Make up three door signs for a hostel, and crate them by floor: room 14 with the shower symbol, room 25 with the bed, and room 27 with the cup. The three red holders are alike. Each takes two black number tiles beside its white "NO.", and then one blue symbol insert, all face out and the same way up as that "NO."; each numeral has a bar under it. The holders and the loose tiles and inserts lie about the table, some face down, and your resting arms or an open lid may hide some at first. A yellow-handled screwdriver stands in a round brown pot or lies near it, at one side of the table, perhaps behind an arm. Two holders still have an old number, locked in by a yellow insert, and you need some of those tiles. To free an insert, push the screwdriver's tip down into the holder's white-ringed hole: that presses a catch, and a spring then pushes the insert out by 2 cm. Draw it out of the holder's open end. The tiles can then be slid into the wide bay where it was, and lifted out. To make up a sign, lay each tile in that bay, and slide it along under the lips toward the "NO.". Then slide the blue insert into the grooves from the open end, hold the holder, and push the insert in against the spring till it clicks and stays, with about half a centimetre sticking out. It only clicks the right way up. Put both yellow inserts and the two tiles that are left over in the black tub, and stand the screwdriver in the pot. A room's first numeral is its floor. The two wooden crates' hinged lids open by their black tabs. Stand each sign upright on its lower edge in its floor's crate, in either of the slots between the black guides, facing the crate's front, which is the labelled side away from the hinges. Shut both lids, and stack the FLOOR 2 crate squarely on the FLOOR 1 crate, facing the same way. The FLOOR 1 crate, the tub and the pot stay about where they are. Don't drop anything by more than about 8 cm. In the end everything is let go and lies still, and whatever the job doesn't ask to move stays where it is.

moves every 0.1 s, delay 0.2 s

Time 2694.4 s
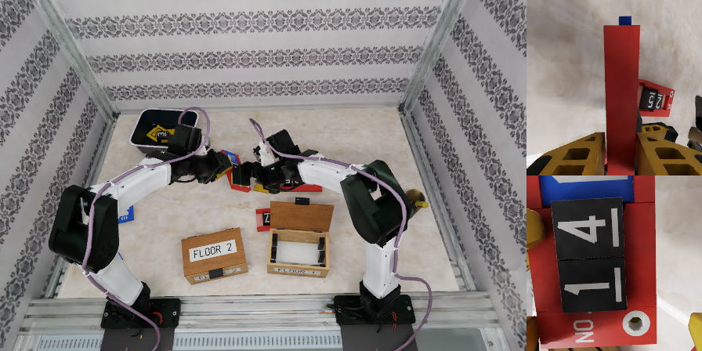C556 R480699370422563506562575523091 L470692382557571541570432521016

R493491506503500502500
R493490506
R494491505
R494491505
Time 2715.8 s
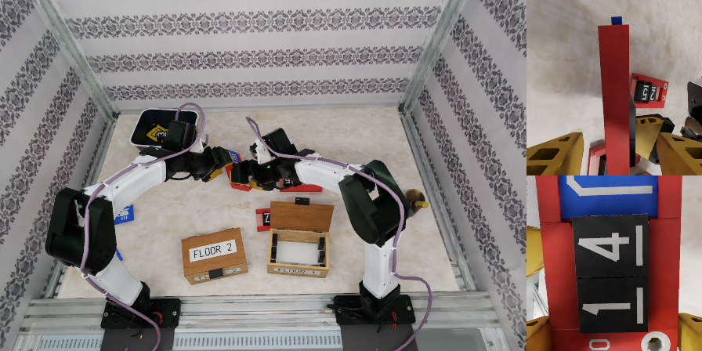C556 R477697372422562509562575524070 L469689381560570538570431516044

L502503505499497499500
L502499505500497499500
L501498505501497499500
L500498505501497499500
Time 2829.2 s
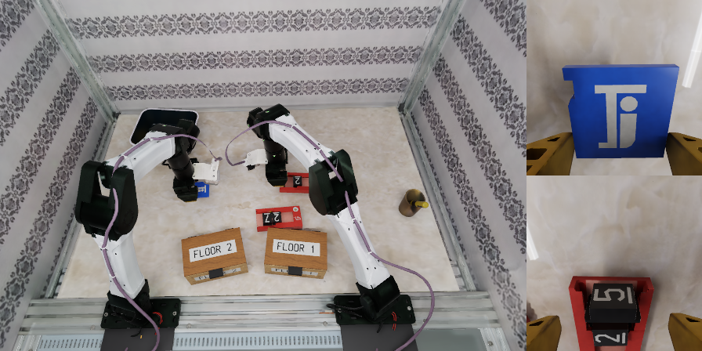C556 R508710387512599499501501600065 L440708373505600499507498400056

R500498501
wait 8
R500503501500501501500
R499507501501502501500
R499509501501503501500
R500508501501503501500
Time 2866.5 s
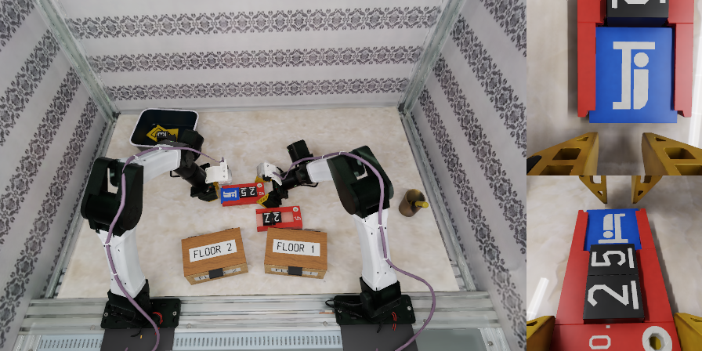C556 R489719377413548492491500600070 L457716376541591503509499400024

R503500502 L478484493500500506500
R503499502 L479487493500500506500
R503499502 L479486495501500506500
R502499502 L479487496501500506500
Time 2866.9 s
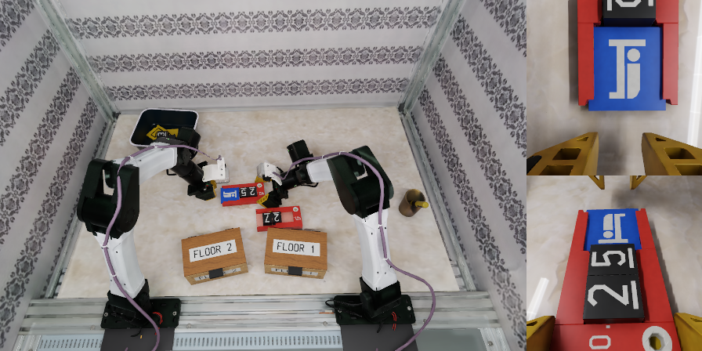C556 R489719377413548492491500600070 L456714375541591502509498400024

R502500501 L481488496501499505500
L485494497501499505500
L490500497500500505500
L494504497499500504500
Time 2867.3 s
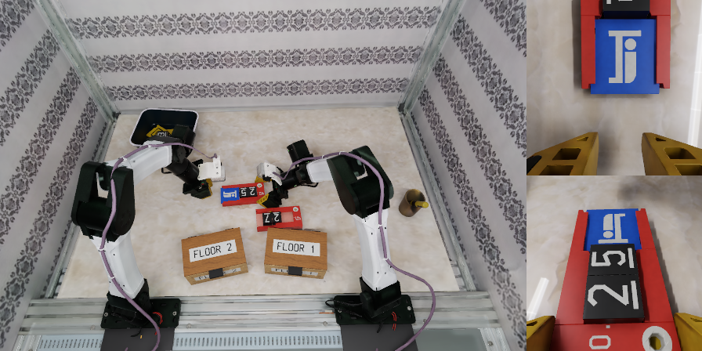C556 R489719377413548492491500600070 L453710375540591503509500400024

L497505498
L499503499
L500503500
L501502500
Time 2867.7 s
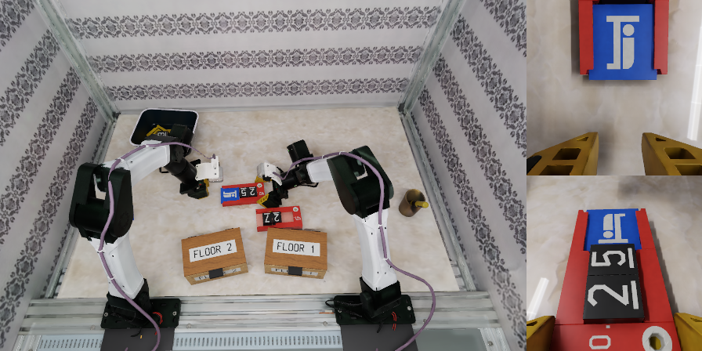C556 R489719377413548492491500600070 L451710374537593503509500400024

L501502500
L501502500
L501502500
L501502500
L501502499
L501502500
L501502500
L501502500
L505498499497494498520
L508494499495488496520
L512485502493481494511
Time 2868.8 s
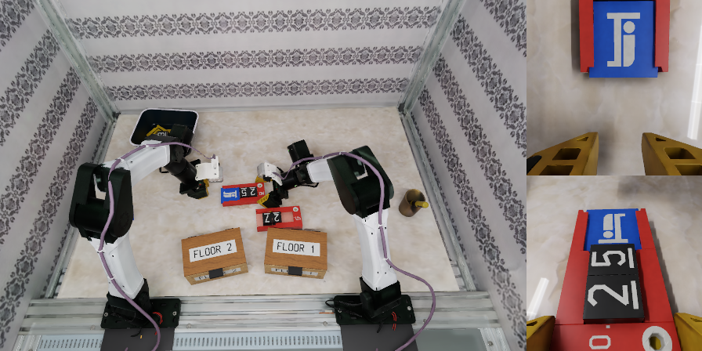C556 R489719377413548492491500600070 L451710374537593503509500400033

L515477505492476492500
L520468508491473490500
L523463509491472488500
L524462508491472487500
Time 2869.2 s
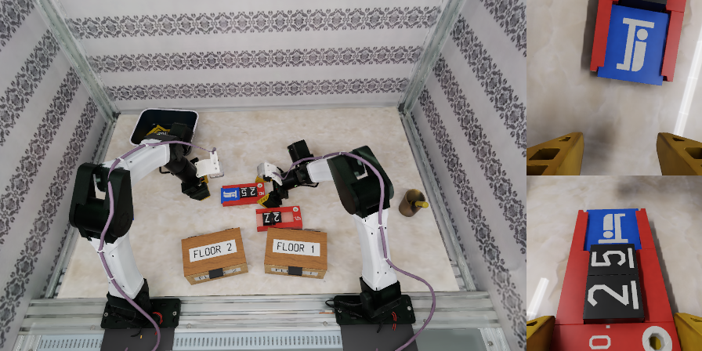C556 R489719377413548492491500600070 L451708375538592504526494404044

L524462506490472487500
L525460506490472486500
L526458508490473485500
R501491496498500499490 L527457509490473485500
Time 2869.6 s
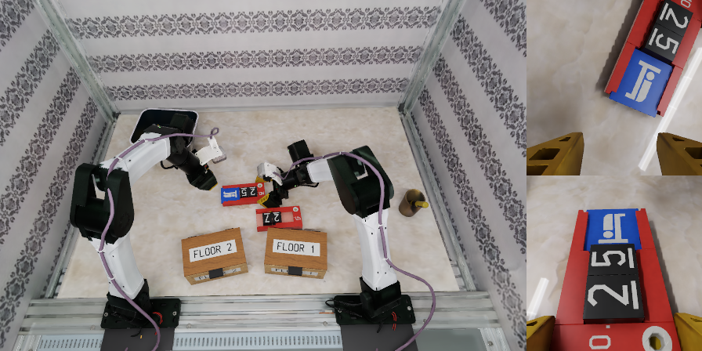C556 R489719377413548492491500600070 L457700379544589508553482417044

R502483492495500498490 L527457510489473484500
R506469490496500499490 L526461509490476485500
R509455488 L525467508490479486500
R508446488500498501490 L523472507490482487500
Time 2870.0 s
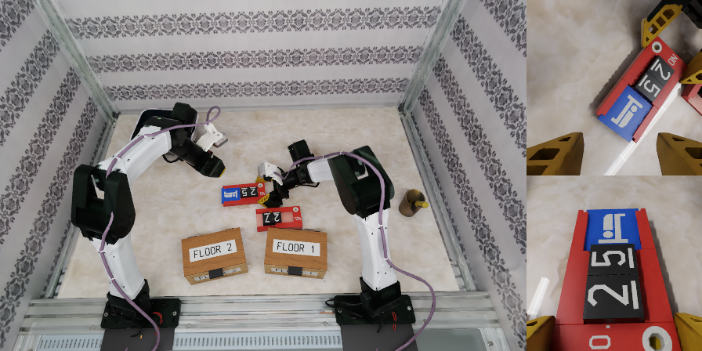C556 R490718376413549491491503600070 L463691383551585513569468435044

R514447483503498504490 L524475508490483487500
R519451479507498506490 L525477509490484487500
R522457477507498507490 L524482509489485488500
R518461488505505505490 L527483512487484487500
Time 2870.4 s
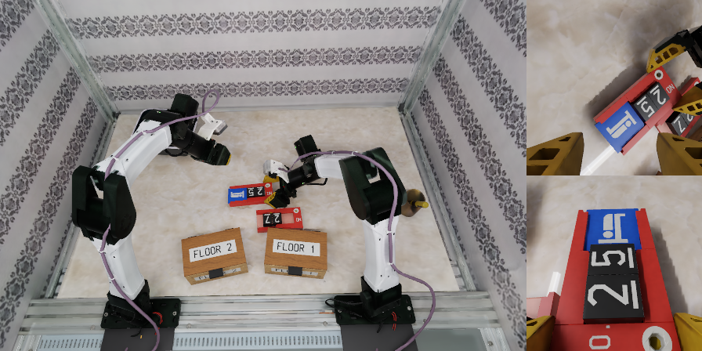C556 R497712372416554491495509599070 L466685385555582516576458450044

R512463500504511503490 L530483514486482486500
R508463506502517502490 L533481516485481484500
R505461512502521502490 L535480518485480483500
R503459518503524504490 L538484521485480482500
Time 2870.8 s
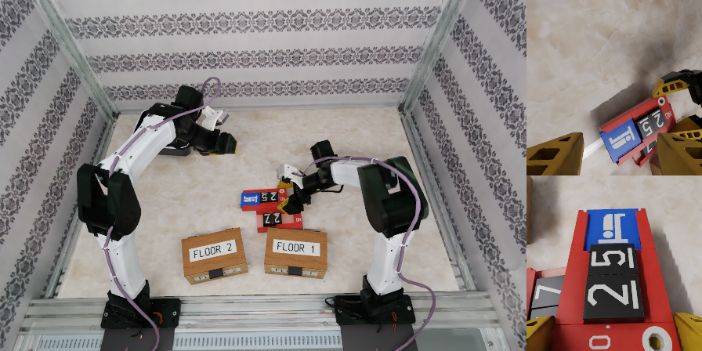C556 R508710366419559498507514599070 L473680389561578517578445471044

R502458521504526506490 L540489523487481481500
R500458525505527508490 L539499520488484483500
R498457528506527510490 L537506517490487485500
R495455532508527512490 L534511513494493489500
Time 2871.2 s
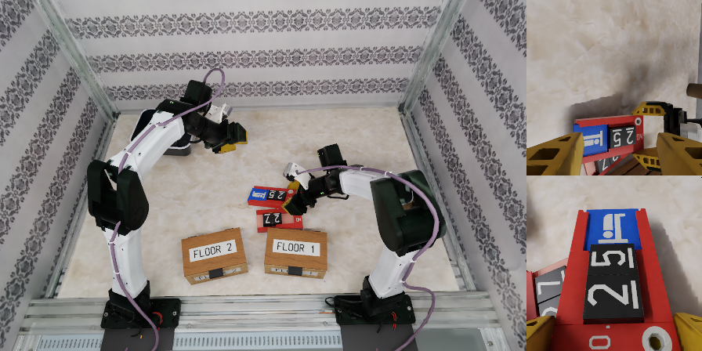C556 R512708366424564512530519593070 L481678393566573518575434493044

R492453535510527514490 L532515510498498493500
R489451537511527516490 L524512507500501495500
R486448537513526518490 L517507506502501496500
R483446536514525520490 L511501506503501496500
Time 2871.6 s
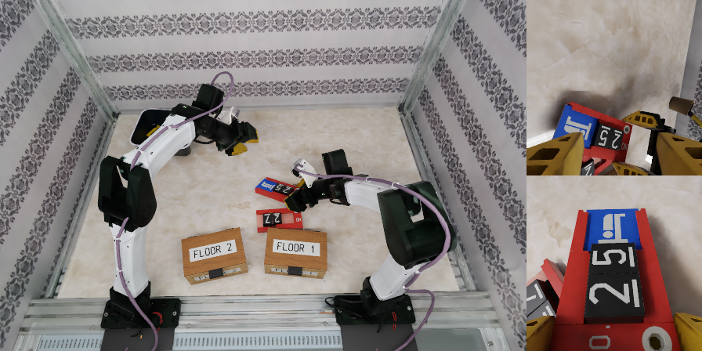C556 R517708370432566532560525576070 L489683395569570517570429505044

R482444536515525522490 L509497506503501496500
R481442536516525524490 L509499505503501496500
R480439536517525525490 L508498504503501496500
R479438536518524527490 L508499504502501497500
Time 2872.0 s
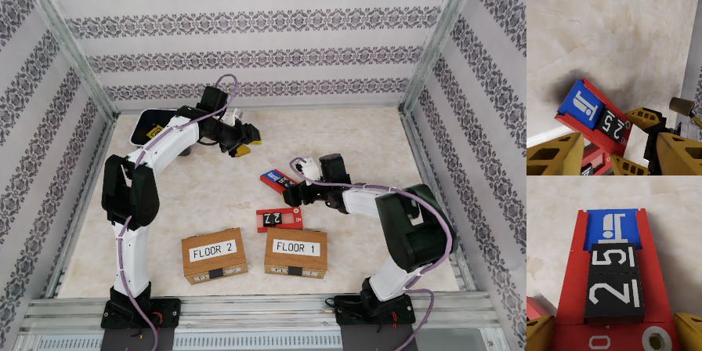C556 R517709374439563548577532556070 L490683396570570518570429505044

R480438535519523528490 L506502501
R480441534519522529490 L504504499
R481444532518522530490 L502504499
R481448530517521530490 L500503499
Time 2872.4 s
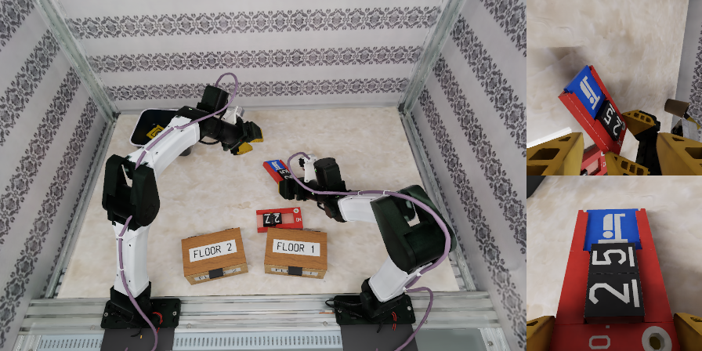C556 R515706379445554564583542536070 L492683397572567519568427503044

R481448528517520531490 L499502499
R480448525517516528490 L499502499
R480449521517512526490 L499502499
R481450518517509523490
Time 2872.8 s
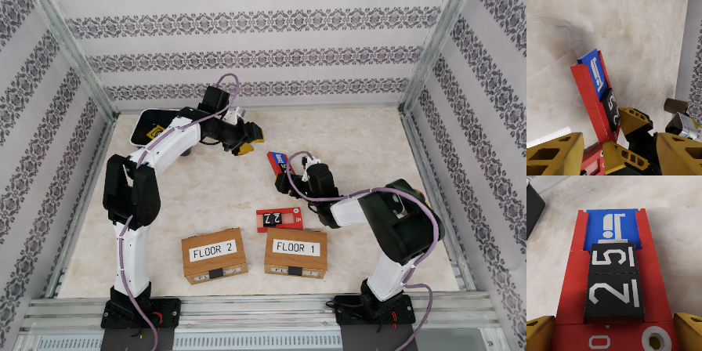C556 R514707383453547574582554517070 L492683397572567519568426503044

R480453516517506520490
R480456514516504518490
R480456512516502516490
R481454512517501514490
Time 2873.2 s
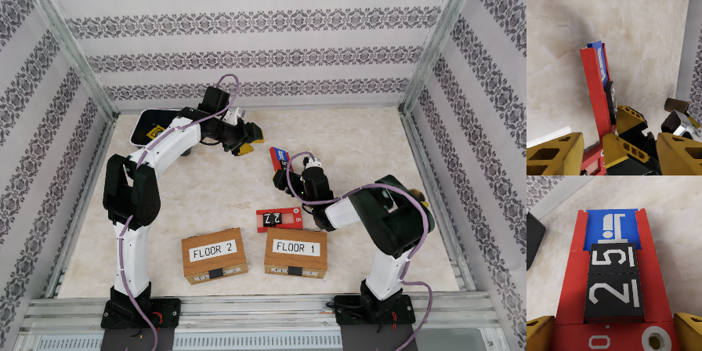C556 R513707385456544579579561510070 L492683397572567518568427503044

R482452512518500513490
R482451511518499512490
R482452510517499512490
R482453510517498512490
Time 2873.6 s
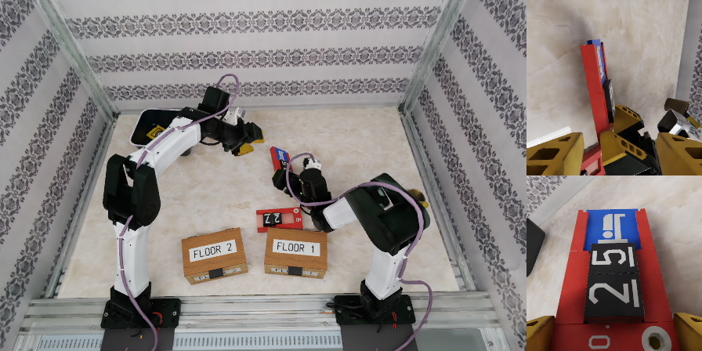C556 R513708385458543580577563508070 L492683397572567518568427503044

R483454510516498511490
R488458511515499510490
R491463510513499508490
R493466510512500507490
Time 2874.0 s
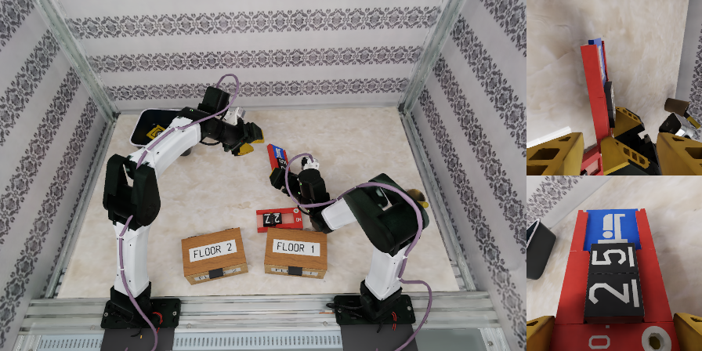C556 R510705385455538581575565511070 L492683397572567518568427503044

R494471508510500506490
R495476506508500505490
R497484504505500503490
R499491502503500501490
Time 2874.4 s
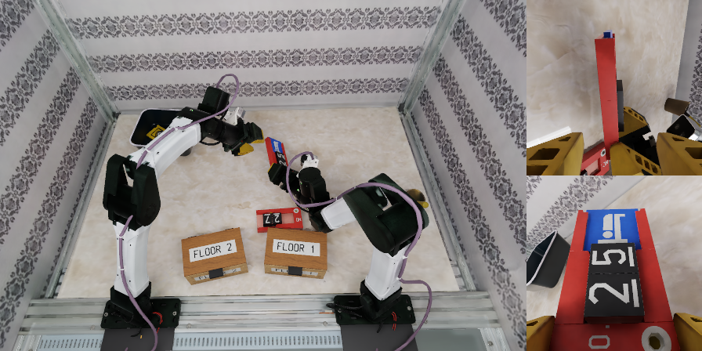C556 R508699387453529584572568517070 L492683397572567518568427503044

R500495501
R501497500
R501498500
R501498500
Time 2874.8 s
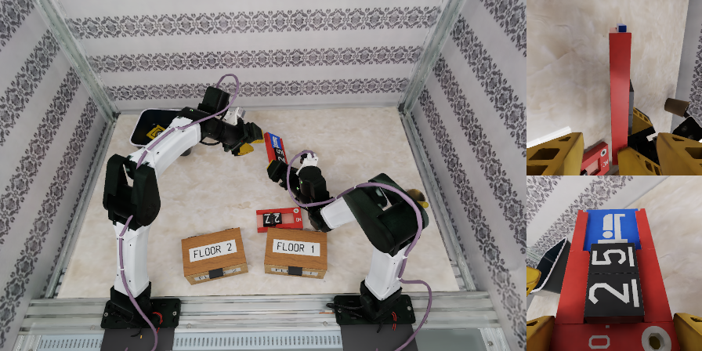C556 R508697388453526584571568518070 L492683397572567518568427503044

hold
hold
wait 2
R501502500
R501502500
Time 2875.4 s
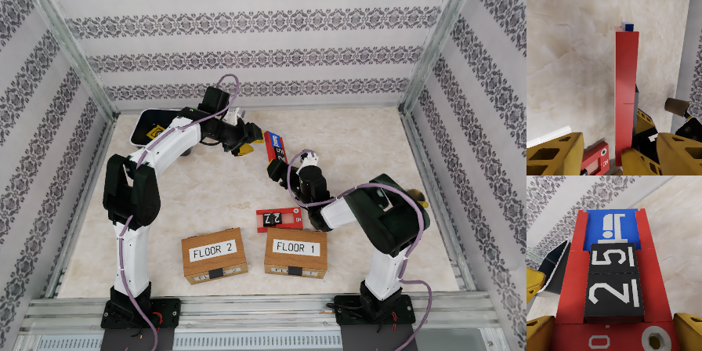C556 R508696388453525584570568519070 L492683397572567518568427503044

R501502500 L506504502
R501503500 L512507503500499500500
R501502500 L516511503
R500502499 L518510504
R500502499 L516506507503499500500
R500502499 L512504510504499500500
R501502500 L508502511504498500500
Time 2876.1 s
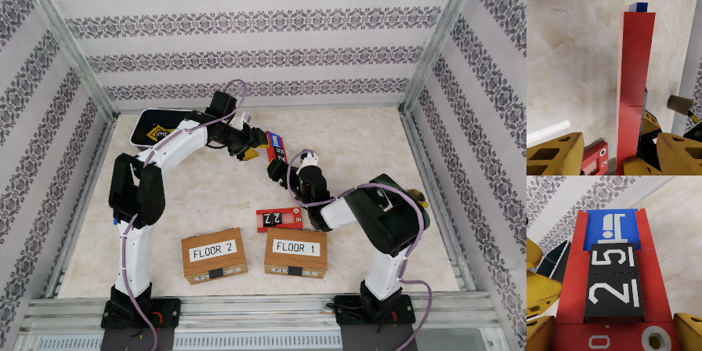C556 R508696388453525584571568519070 L497688395572568514568427506044

R501502500 L507499512505498499500
R500502500 L509495512506499499500
L510496512506499499500
L511498511506499499500
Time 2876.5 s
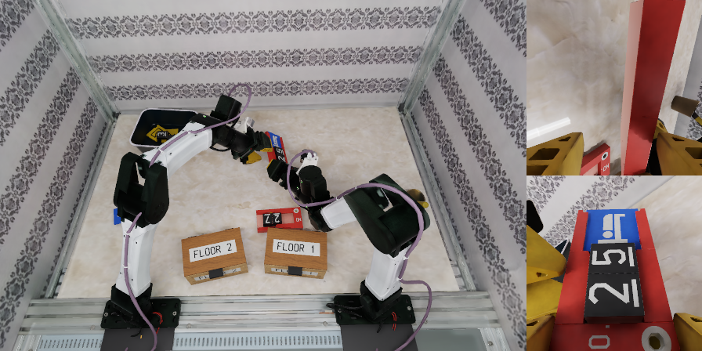C556 R508696388453526584571568519070 L498691395571569513569428507044

L510495512506499499500
L507491513507499498500
L505489513507499499500
L504488513507499498500
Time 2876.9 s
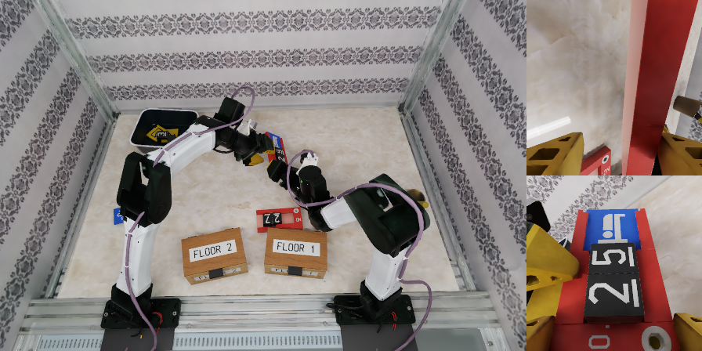C556 R508696388453526584571568518070 L500694394571570512570429508044

L504488513507499498500
L504488513507499498500
L504489512506499499500
L503491509505499499500
